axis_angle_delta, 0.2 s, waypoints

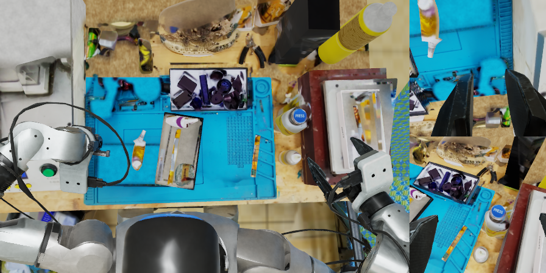R 164 -278 269, 75 33 -57, 39 -92 -3, 82. L 192 171 139, 8 -1 -100, 14 99 0, 22. Camera 146 -1 901, 7 -8 -99, -1 -100 8

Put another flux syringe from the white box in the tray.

right position: 0.0 0.0 0.0; rotation: -0.63 -0.53 -0.57 0.1
left position: 0.7 6.7 1.5; rotation: 0.13 0.98 -0.13 3.7; gripper: 2.3
